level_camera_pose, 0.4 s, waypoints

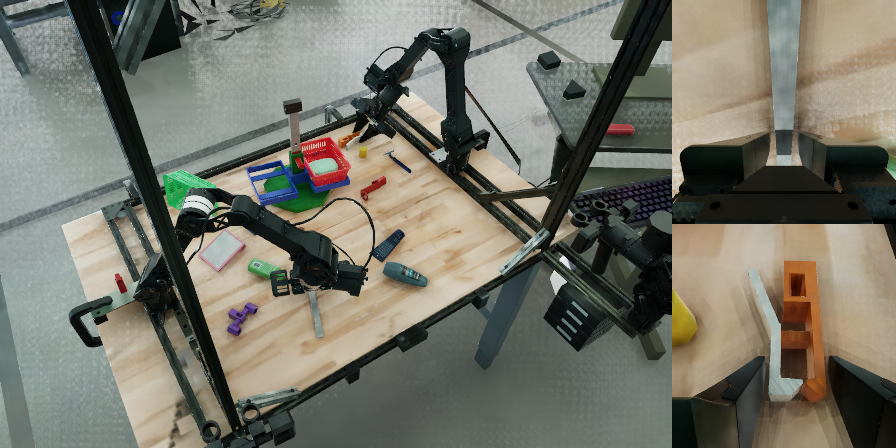R 72 1024 1308, -61 70 -38, -53 -1 85, 35. L -65 1023 734, -10 86 50, -98 0 -19, 23. Camera 1036, 0 74 67, 100 0 0
R518756577439570462447499585035 L484756433490586550402500481023

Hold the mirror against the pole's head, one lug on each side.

R521753579439570463447500585035 L484751431489586550402500479023
